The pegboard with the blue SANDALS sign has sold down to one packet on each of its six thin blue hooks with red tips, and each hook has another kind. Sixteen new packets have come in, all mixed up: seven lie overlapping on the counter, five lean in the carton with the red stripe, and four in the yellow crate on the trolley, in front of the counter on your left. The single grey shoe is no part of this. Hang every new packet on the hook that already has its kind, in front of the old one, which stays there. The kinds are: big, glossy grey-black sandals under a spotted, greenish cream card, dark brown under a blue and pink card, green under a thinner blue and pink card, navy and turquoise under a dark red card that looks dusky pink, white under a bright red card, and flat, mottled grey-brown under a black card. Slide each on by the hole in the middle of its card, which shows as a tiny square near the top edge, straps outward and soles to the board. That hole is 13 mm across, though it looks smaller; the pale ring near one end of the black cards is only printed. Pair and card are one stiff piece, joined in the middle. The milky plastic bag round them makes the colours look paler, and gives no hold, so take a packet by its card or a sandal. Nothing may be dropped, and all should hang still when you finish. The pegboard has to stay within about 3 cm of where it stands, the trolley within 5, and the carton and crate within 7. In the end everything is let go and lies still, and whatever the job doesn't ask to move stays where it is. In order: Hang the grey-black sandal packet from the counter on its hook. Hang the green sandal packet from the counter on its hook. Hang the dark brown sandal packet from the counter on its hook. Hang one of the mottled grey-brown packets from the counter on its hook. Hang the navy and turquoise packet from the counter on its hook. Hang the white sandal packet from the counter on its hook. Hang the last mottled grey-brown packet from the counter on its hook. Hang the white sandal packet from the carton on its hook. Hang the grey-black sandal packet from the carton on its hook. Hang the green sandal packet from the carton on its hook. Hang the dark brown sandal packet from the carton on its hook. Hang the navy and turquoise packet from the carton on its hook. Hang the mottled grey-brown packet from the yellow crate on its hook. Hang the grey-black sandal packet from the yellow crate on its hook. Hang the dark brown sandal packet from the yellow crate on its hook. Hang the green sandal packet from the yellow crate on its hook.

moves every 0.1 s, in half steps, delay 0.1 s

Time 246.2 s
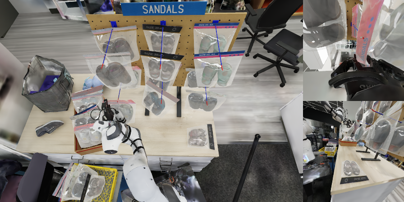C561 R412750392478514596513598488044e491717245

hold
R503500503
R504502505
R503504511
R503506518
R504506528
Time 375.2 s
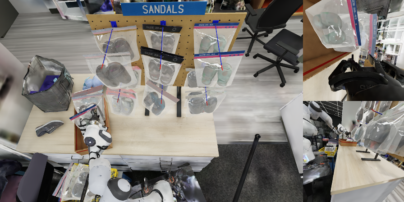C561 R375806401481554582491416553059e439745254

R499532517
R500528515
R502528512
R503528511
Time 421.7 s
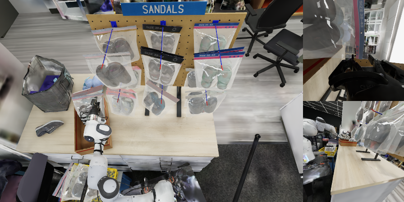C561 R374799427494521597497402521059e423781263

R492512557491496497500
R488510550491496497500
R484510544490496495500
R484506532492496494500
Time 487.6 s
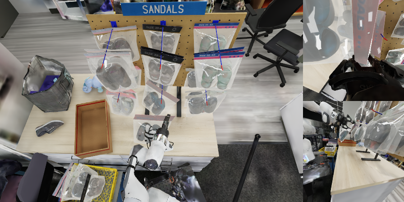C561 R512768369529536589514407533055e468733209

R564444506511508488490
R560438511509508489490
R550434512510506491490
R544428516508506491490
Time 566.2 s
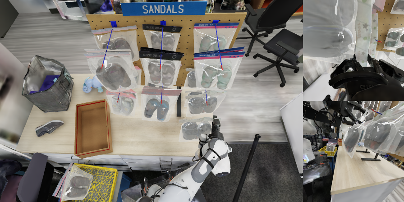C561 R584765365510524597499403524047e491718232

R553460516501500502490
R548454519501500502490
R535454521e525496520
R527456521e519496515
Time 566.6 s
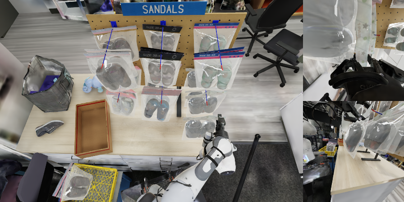C561 R589762366511524596500403524047e493717234

R519468515
R514476512
R511482509
R509486508
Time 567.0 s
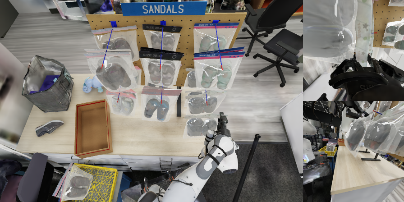C561 R590759367511524597501403524047e495717235

R509486508
R509484508
R508486506
R507490504
R505496503
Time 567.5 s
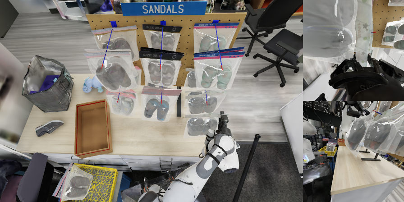C561 R591757368511524597500403524047e495717235

hold
hold
hold
hold
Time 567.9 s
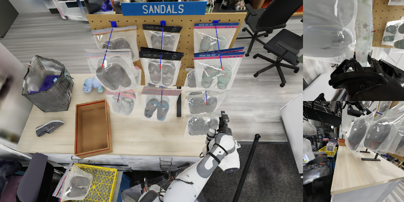C561 R592757368511524596500403524047e496717236

R496498499
R496498499
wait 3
R498494501
R499490504
R499476511
R499464519
R500456527
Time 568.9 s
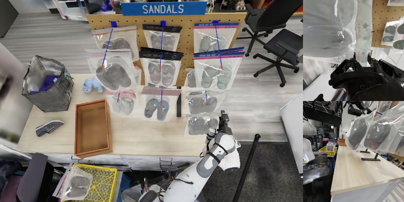C561 R592756369510524597500403524047e496717236

R502454533
R505464536
R507474538
R510490534
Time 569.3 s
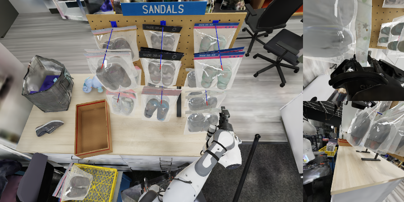C561 R591748372509522597500403522047e496717237

R513500530
R513504521
R511506516
R509506510
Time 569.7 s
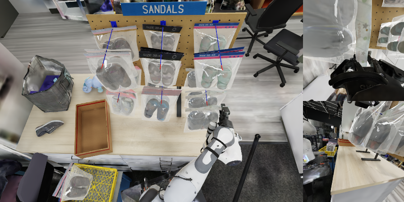C561 R591747375508522597500403523047e497716238

R509504508
R506504507
R506504507
R506504507
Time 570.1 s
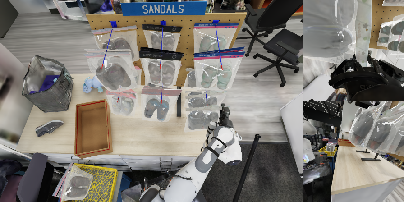C561 R591747375509523597500403523047e498716239

R504504505
R505502503
R504500501
hold
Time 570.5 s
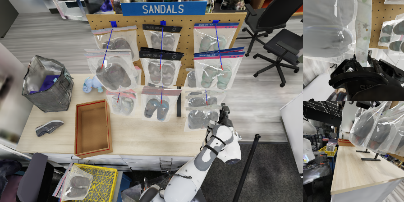C561 R592748377510524597500403524047e498716240

hold
hold
hold
hold
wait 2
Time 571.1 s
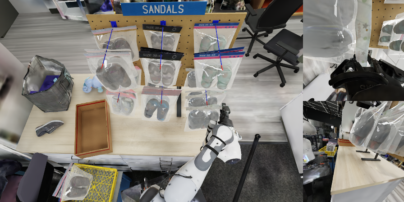C561 R592747376511524597500403524047e498716240

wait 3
R499500502
R497500505
R498498509
R499498511
R502498512
R504498513
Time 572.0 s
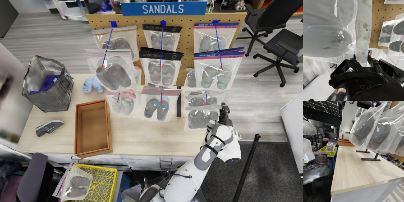C561 R592747377510524597500403524047e498716240

R506498513
R507500515
R507500515
R505500515
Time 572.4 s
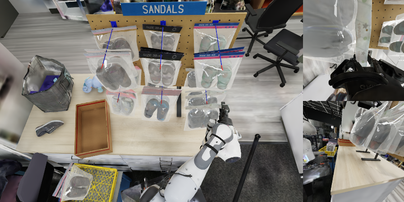C561 R592747378510524597500403524047e499716241

R505500515
R507500515
R507502515
R507502515
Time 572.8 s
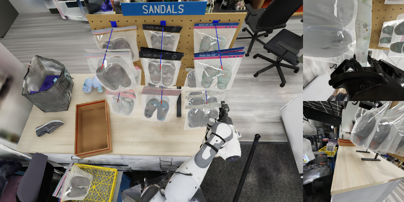C561 R592747380510524597500403524047e499716242

R507502515
R505500511
R507500508
R506498507
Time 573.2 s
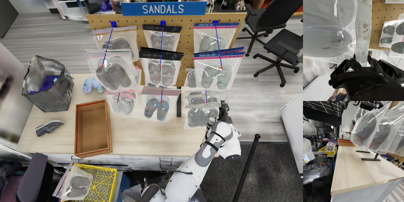C561 R592748381509524597500403525047e500716243

R506498505
R506498505
R504500505
R502500506
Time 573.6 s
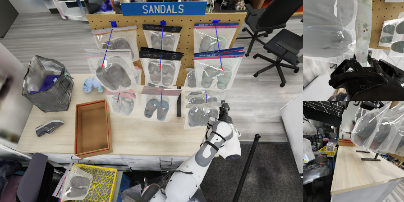C561 R592747381510524597500403524047e500716243

R499500504
hold
hold
hold
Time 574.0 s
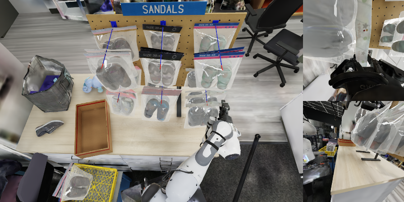C561 R593748382511524597501403524047e500716243

hold
hold
hold
R500502500
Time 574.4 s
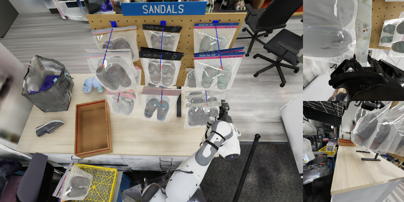C561 R592747382511524597500403524047e500716243

R501502504
R501506510
R503508518
R504510528
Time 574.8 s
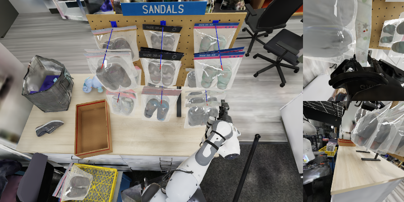C561 R592748383511523597500403524047e501716244

R507512538
R507510546
R507508552
R508506554
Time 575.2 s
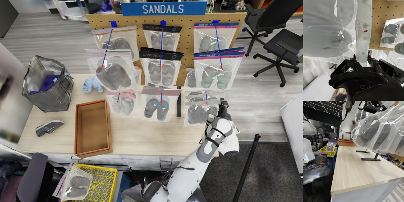C561 R592749387510523597500403523047e503716247

R507504550
R507502544
R507500531
R506498527
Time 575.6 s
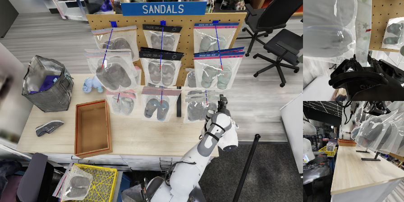C561 R593750393510524597500403524047e506716251

R505498524
R504500526
R501500525
R501502525
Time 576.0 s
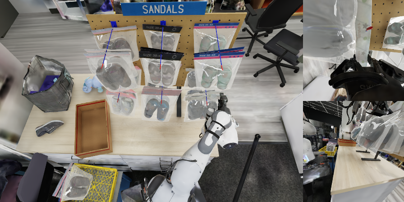C561 R593750396511524597500403524047e507717253

R501502525
R502502520501500502521
R501504516501500502521
R502504512501500502521
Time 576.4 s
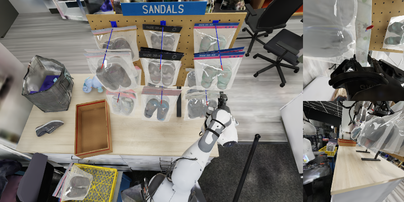C561 R594749398510523597500403523053e508717255

R500506508500500500514
R501512504498500501505
R501516502
R501514502
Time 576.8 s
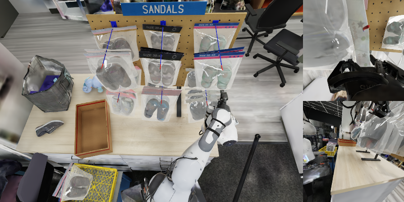C561 R593748399510522597501402522067e509717255

R502512499
R501506498
R503502497
R503500495
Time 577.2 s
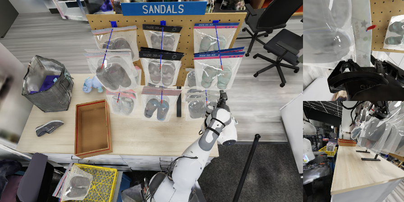C561 R593750400510523597501403523067e509717256

R501500496
hold
hold
hold
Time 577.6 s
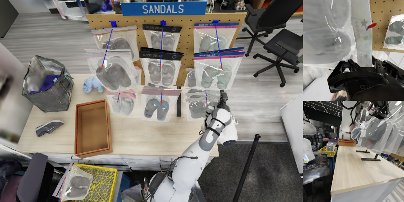C561 R594750400511523597501403523067e509717256

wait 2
R497500490
R497500482
R494500460
R492500438
R482502413
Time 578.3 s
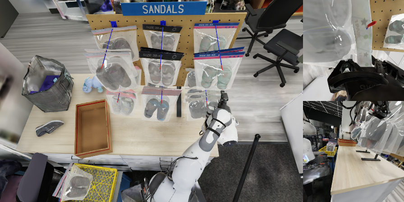C561 R595750398512523597501403523067e508717255

R473502395501494502500
R468502399501492502500
R453508399500490508500
R440514403502488512500
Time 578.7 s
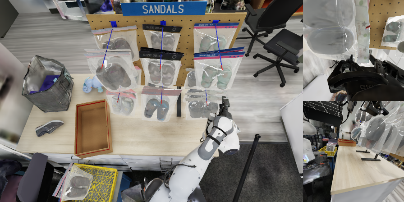C561 R594749387511523597500403523067e503716248

R433518409501486516500
R421522417502484520494
R412522424501482525494
R403524429502480529500
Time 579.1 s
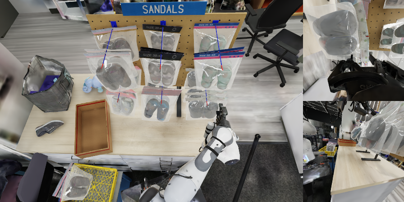C561 R587752376505523597503403523063e497717239

R425518443501484525500
R423518446503484524500
R417520448503482524500
R407524447502478527500
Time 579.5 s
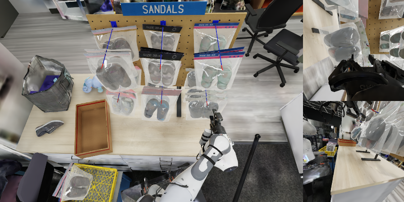C561 R576755369495523597510403523060e492718231

R424520454501482523500
R422518455501480523500e485518442
R415520454502478522500e487518441
R405522453503474524500
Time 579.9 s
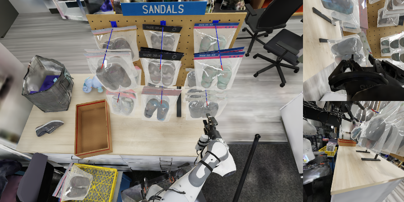C561 R566759364484522596515404524060e488720226

R421518461502480522500
R418518464500478521500
R412520466500476521500
R402524465501470523500
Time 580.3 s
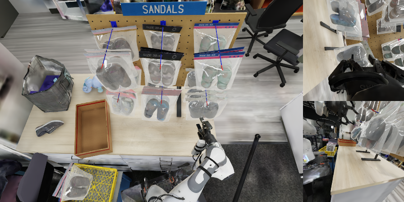C561 R556763359473520594519405526060e486721222

R422518469501478518500
R420520472501476518500
R415520473501474518500
R402526473499468519500
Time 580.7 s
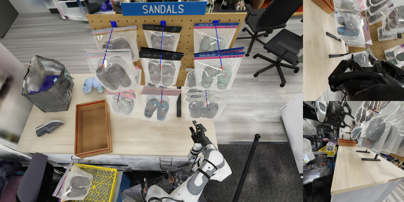C561 R545767356461518590522407528060e486722219

R422518477501474516500
R423520481500474515500
R420522482500472515500
R409530483500468515500
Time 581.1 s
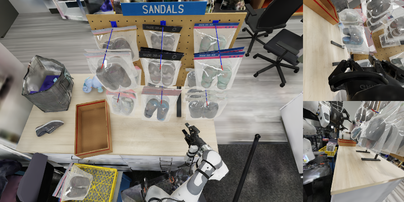C561 R533772354449516584523408532060e487722218

R430524488502474512500
R428528490502474512500e542494500
R425530493502472512500e548490508
R414536492502468512500
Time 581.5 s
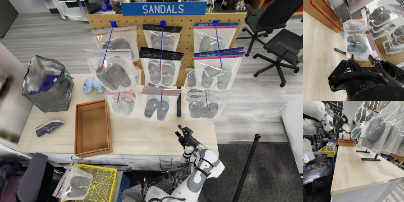C561 R522776353438514577523409535060e490722218

R434528495501474510500
R432530495501474510500
R428532497502472512500
R417536496502468512500
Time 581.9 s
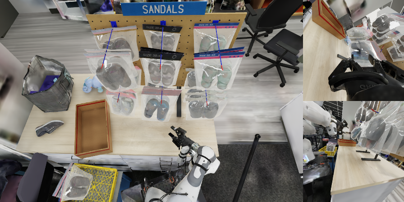C561 R511781352428512568521410538060e494720221

R436530496501474510500
R435530499501476510500
R431530500502476512500
R418532499503472511500
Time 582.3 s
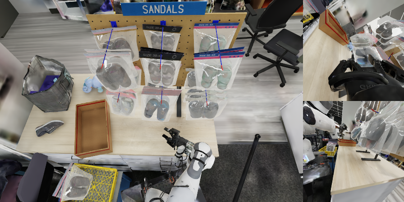C561 R500787352419510558519411541060e499719226

R435524501503478510500
R432526504503480510500
R428526505502480512500
R416528504502478512500
